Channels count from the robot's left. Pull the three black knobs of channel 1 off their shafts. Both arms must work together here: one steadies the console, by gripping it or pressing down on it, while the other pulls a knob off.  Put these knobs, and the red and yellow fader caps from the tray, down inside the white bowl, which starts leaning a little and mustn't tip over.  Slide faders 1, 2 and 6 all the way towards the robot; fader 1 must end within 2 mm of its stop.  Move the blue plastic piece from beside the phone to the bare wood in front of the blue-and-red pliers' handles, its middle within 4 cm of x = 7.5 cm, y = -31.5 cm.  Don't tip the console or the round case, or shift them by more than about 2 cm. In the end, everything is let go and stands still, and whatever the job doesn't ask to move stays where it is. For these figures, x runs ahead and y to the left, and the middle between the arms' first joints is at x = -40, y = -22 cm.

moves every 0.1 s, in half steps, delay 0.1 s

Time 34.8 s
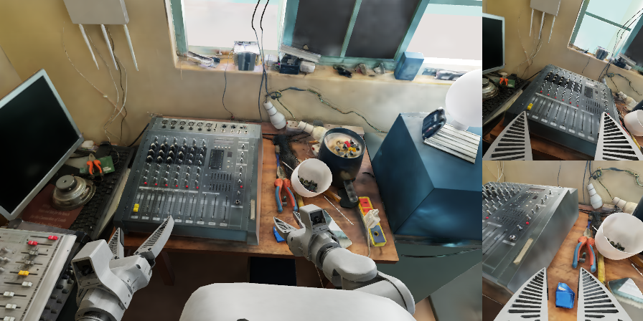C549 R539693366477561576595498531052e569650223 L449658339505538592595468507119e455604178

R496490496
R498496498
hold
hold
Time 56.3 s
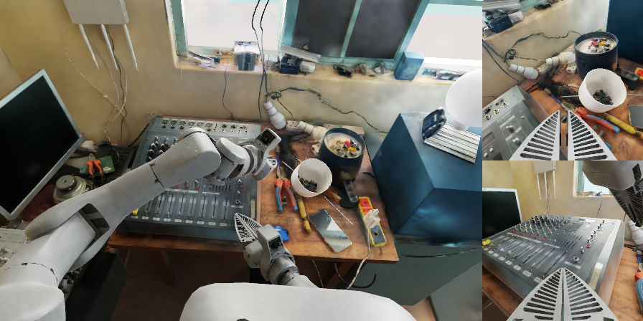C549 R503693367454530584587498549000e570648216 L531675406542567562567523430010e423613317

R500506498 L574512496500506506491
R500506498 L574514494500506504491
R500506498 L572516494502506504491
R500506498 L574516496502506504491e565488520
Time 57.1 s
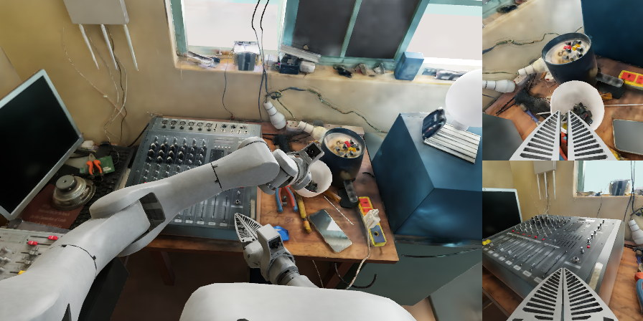C549 R503693367454530584587498549000e570648216 L559685405540569560560530426010e448610324

R500506498 L554530507500504500491
R500506498 L545546516
R500506498 L529536516
R500506498 L523536519
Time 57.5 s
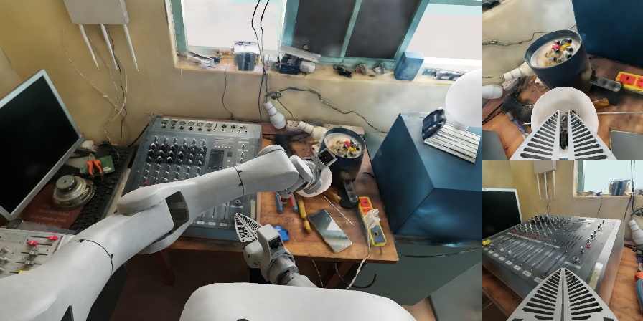C549 R503693367454530584587498549000e570648216 L568693408541570559558530425010e461608325

R502506498 L520548529
R502506498 L516550529
R500506496 L516542527
R500506498 L515534521
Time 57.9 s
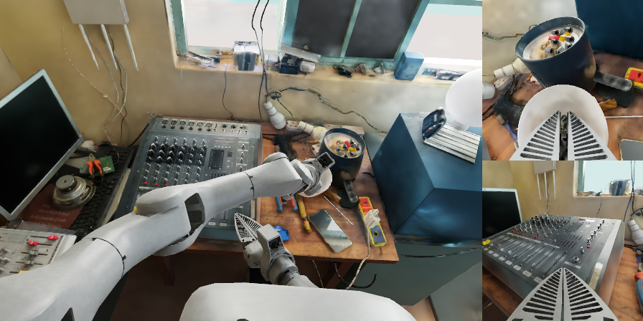C549 R503693367454530584587498549000e570648216 L570703413541570559558530424010e469607324

R500506498 L513528515
R500506498 L513518509
R500506498 L510512505
R502506498 L508504502500500500514
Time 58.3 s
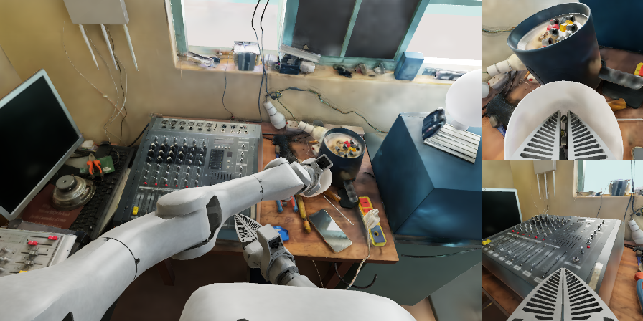C549 R503693367454530584587498549000e570648216 L571708417541570559558530425010e478605321

R502506496 L506500498500500500511
R500506496 L506498496500500500509
R500506498 L504498498
R500506498 L501488490
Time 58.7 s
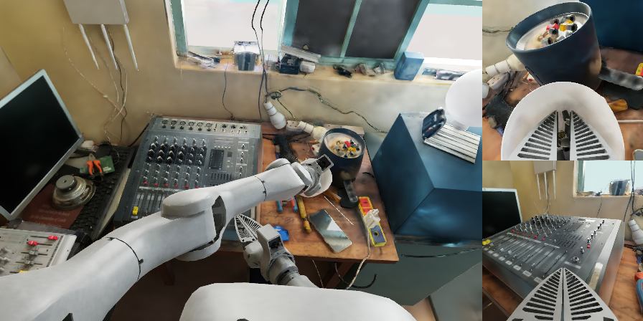C549 R503693367454530584587498549000e570648216 L572709417540569560558531425019e478604321

R500506498 L499478484
R500506498 L490462470
R502506498 L486448461
R502506498 L483436455
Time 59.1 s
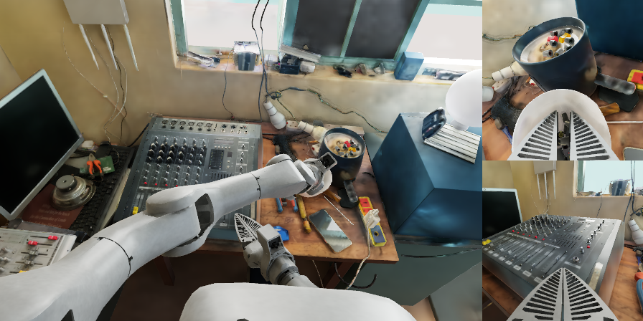C549 R503693367454530584587498549000e570648216 L572701413541569560558531425019e471606323

R500506496 L479432451
R500506498 L484448459e456522496
R500506498 L488466469e474520493
R500506498 L495490478
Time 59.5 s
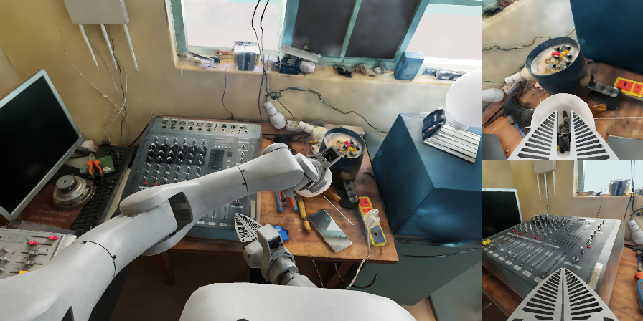C549 R503693367454530584587498549000e570648216 L569687405541569560558531425019e460609324

R500506498 L499500490
R502506498 L500504494
R502506496 L500504494
R500506496 L500502494
R500506498 L500502496
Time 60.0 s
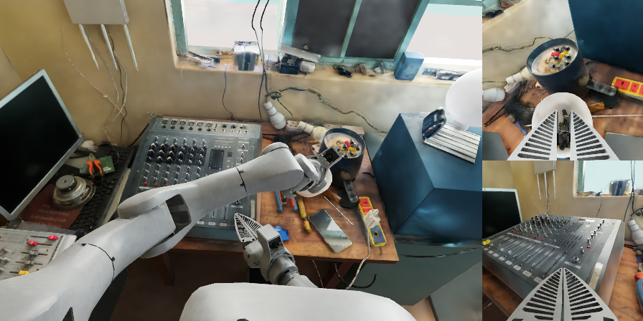C549 R503693367454530584587498549000e570648216 L569687404540569560558531425019e459610324

R500506498
R500506498
R500506498
R502506498
R502506498
R500506496
R500506498
R500506498 L474486501500498496500
R500506498 L446472505498494494500
R502506498 L456484506500494496500
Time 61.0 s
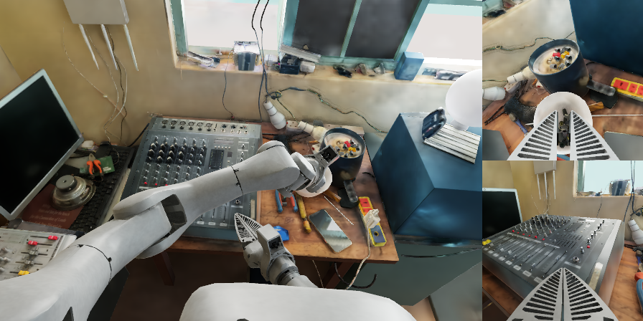C549 R503693367454530584587498549000e569648216 L566684404541569560560529425019e455611324

R502506498 L456486504500494496505
R500506498 L446476503498494492505
R500506498 L434472508498492492500
R500506496 L430476506498492494500
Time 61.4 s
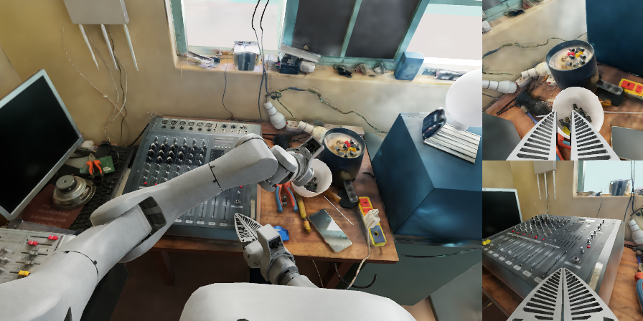C549 R503693367454530584587498549000e569648216 L556679406542567561565525428023e445614322

R500506496 L432478504496492494500
R500506498 L432480504496490494500
R502506498 L430488506498490494500
R502506498 L428496504498488496500e443498483
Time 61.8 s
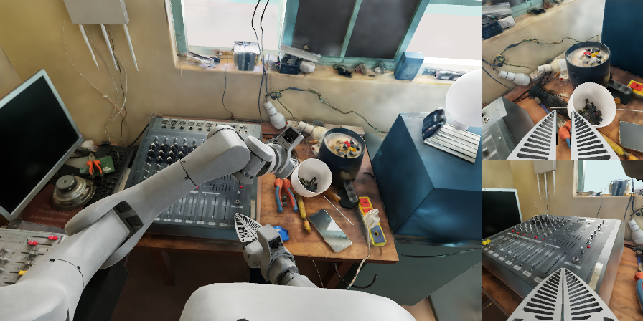C549 R503693367454530584587498549000e569648216 L541673407541567562571519432023e433615319

R500506498 L428498504498488496500e447494485
R500506498 L427492512500488496500
R500506498 L424496510498486496500
R500506498 L428502506498486496500
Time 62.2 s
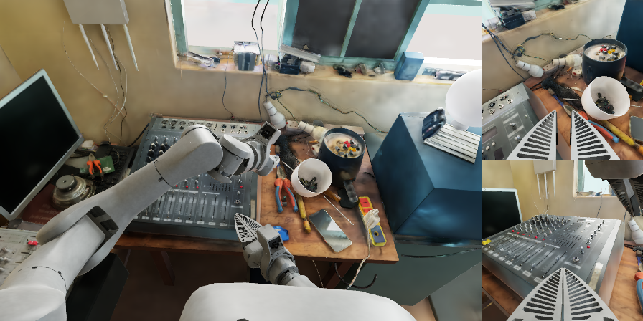C549 R503693367454530584587498549000e569648216 L526672409538567564578515439023e423616314

R502506498 L428504504498488496500
R502506496 L426504504496488494500e453490477
R500506496 L426500508496486494500e455486478
R500506498 L423496512498486496500
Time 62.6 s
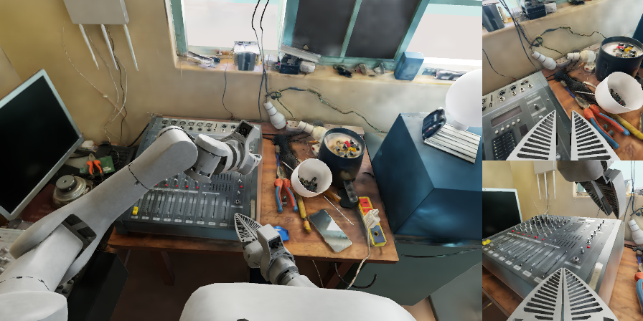C549 R503693367454530584587498549000e569648216 L512672410534567566583510446023e414616309

R500506498 L426498508498486496500
R500506498 L428500506498486496500
R500506498 L428500506498486496500
R502506498 L426500506498486496500
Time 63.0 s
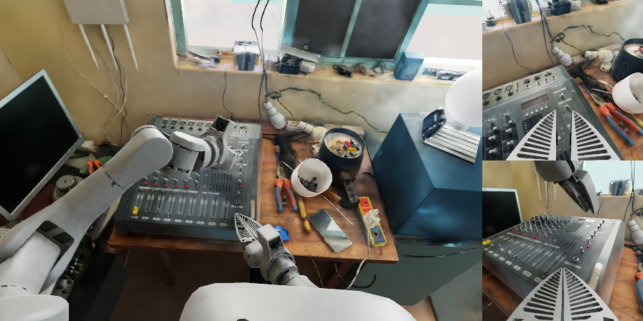C549 R503693367454530584587498549000e569648216 L497671412530567568589507454023e407614304

R502506498 L428500506498488496500
R500506498 L428502506498488496500
R500506498 L428500506498486496500
R500506496 L430500506496486496500
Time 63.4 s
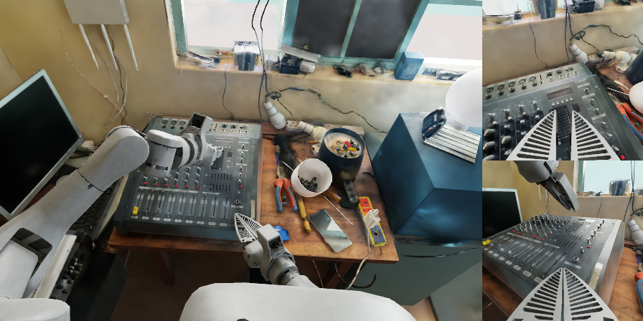C549 R503693367454530584587498549000e569648216 L482670413526568569593503462023e401612298

R500506496 L428502506498486496500
R502506498 L424504508498486498500
R502506498 L428508504496486498500
R500506498 L426506508498486500500
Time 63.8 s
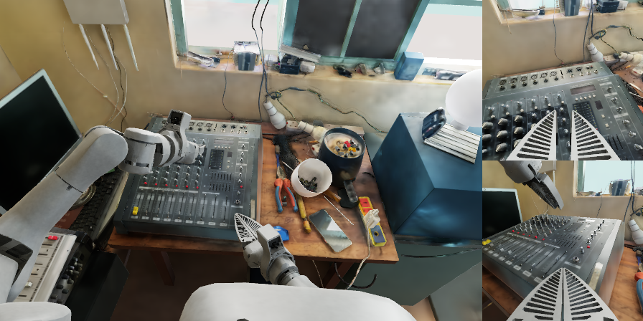C549 R503693367454530584587498549000e569648216 L470670415521568570595501470023e396611294

R500506498 L422508508498486502500
R500506498 L424508506498486500500
R500506498 L424506508498486500500
R502506498 L426508506498486500500
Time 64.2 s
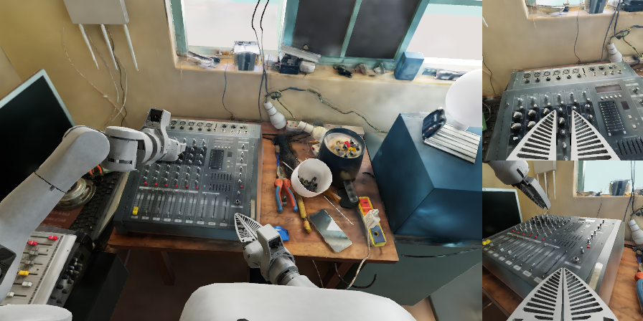C549 R503693367454530584587498549000e569648216 L453670416513570571598501481023e393608290

R502506496 L428506506498486500500
R500506496 L428510510498488500500e495502486
R500506498 L427514514498488500500e495502490
R500506498 L454518505498494500500
